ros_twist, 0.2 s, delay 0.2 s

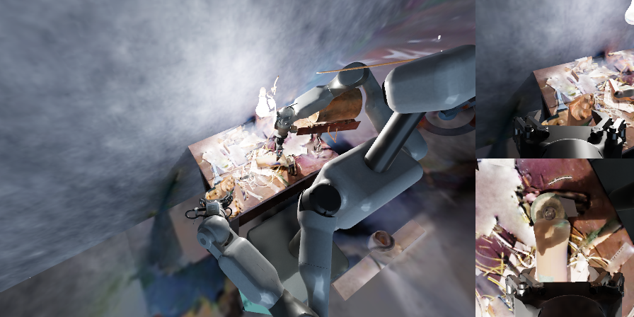R 457 -30 112, -5 7 -100, -87 49 7, 89. L 291 454 354, 74 -32 -59, -38 -92 3, 89. Camera -119 583 1192, 51 -29 -81, -50 -87 0

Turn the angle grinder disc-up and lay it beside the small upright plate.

right_twist: {linear: {x: 0.009, y: -0.009, z: -0.006}, angular: {x: -0.03, y: 0.02, z: 0.01}}
right_gripper: {position: 0.089}
left_twist: {linear: {x: 0.000, y: 0.000, z: 0.000}, angular: {x: 0.00, y: 0.00, z: 0.00}}
left_gripper: {position: 0.089}
